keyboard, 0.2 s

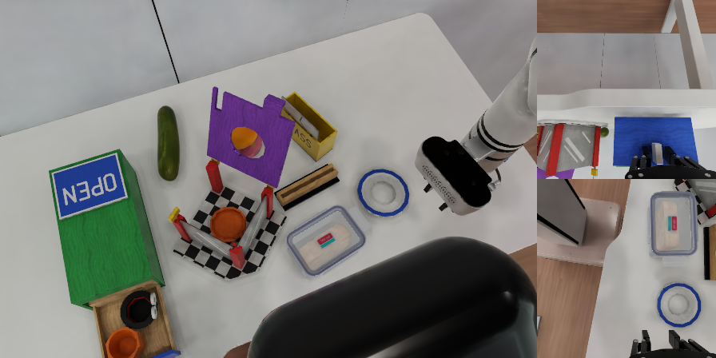R 282 633 259, 0 100 0, -52 0 85, 33. L -198 706 -19, -33 33 88, -94 0 -35, 28. Camera 767, 0 91 41, 100 0 0

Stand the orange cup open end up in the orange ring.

L> r1 s1
